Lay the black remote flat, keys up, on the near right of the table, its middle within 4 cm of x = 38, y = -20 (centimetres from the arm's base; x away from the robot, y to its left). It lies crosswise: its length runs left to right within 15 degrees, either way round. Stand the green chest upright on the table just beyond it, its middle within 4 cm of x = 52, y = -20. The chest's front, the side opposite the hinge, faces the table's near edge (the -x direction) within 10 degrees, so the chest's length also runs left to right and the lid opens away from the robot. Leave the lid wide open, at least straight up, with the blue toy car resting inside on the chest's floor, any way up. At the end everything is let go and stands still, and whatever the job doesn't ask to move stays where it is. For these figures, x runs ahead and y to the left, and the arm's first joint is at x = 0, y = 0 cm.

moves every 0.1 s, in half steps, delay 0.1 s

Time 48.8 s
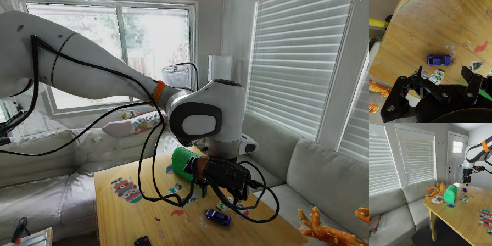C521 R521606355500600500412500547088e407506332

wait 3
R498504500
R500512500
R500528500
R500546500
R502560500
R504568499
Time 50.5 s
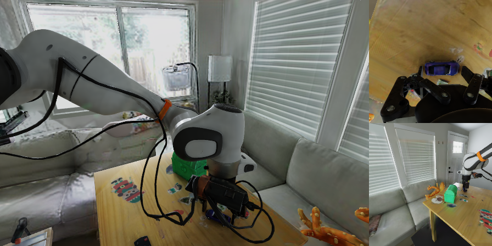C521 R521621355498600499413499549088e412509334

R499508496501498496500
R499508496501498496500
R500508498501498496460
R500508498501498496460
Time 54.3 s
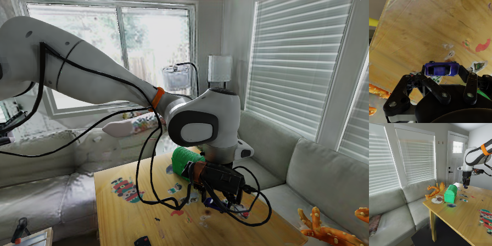C521 R516611360499600499412499548076e406505333

R366504615
R372522605
R385540588
R418550556
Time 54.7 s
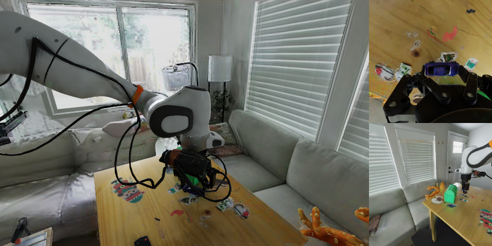C521 R498613378498600499412499547076e399502333

R447554530
R476540510
R492526500
R500512500
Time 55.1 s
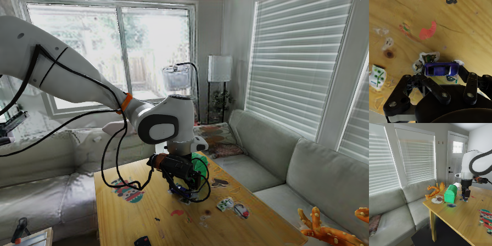C521 R491620381498600499412499547076e396501333

R504504501
R505500503503500495514
R505500503503500495512
R505500503503500495512
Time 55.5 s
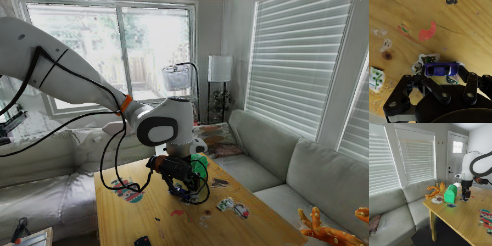C521 R491621381499600499412499547082e396501333

R505500503503500497506
hold
hold
hold
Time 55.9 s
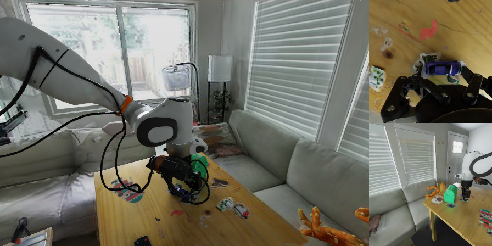C521 R492621382500600500412500547088e396501333

hold
hold
hold
hold
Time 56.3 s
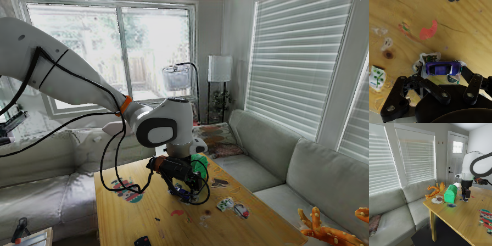C521 R492621382500600500412500547088e396501333

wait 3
R498488500
R498474500
R500436508500490500500
R501402514500480502500
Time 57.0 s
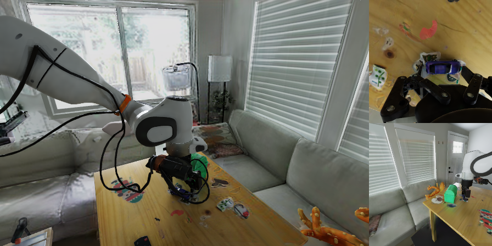C521 R492619382501600501412501547088e395500332

R508368533498454502500
R517348547496430501500
R527356566496404501500
R534374576494388499500
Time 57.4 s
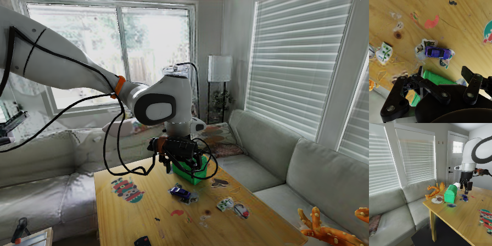C521 R492599389501600503402500520088e391499330

R542406583492378500500
R547432588492374500500
R552472583490382500500
R553502578490390500500
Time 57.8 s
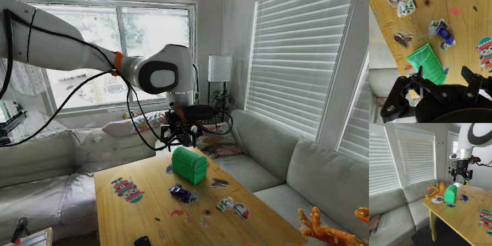C521 R494583401502600504409503460088e393500333

R549528561490416502500
R543538544490438502500
R534532523490464502500
R527520510492480502500
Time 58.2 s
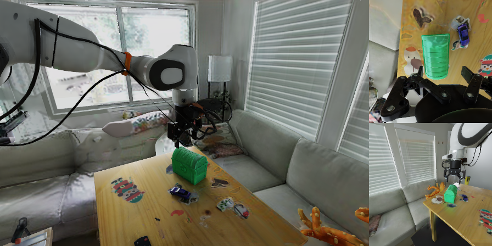C521 R497586409500600503429503430088e399503338

R523510501492490502500
R518504498492494502500
R516504498492496502500
R515506501492496502500
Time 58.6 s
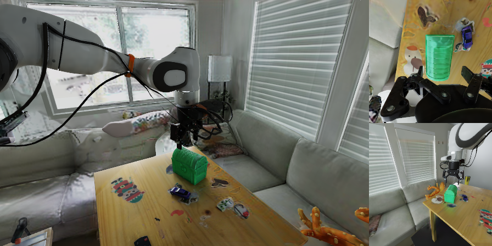C521 R498587409500600503431502428088e401505339

R515508503494498501500
R513508503
R509504502
R504500501
